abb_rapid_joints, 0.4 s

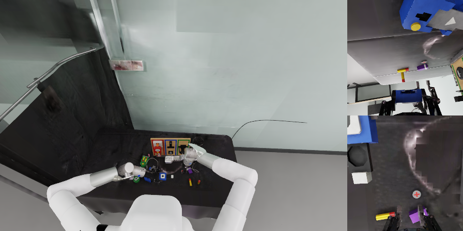R joints 97 31 -119 -86 43 38 45, 448 -104 88, 3 16 -99, 100 5 4, 30. L joints -72 57 97 -108 136 -18 28, 373 49 122, 15 -72 -68, 99 9 12, 46. Camera -41 -64 1186, 67 5 -74, 8 -100 1
T_ROB_R: MoveAbsJ [97.4,30.7,-118.7,-85.5,43.0,37.8,45.3], vmax, fine, tool0;
T_ROB_R: g_MoveTo 29.5;
T_ROB_L: MoveAbsJ [-72.1,57.3,96.7,-108.4,136.4,-17.6,27.9], vmax, fine, tool0;
T_ROB_L: g_MoveTo 46.0;

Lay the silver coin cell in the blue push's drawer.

T_ROB_R: MoveAbsJ [94.4,17.4,-122.5,-70.4,41.3,40.9,50.8], vmax, fine, tool0;
T_ROB_R: g_MoveTo 30.2;
T_ROB_L: MoveAbsJ [-72.8,59.0,97.4,-109.7,136.4,-17.0,27.9], vmax, fine, tool0;
T_ROB_L: g_MoveTo 32.1;
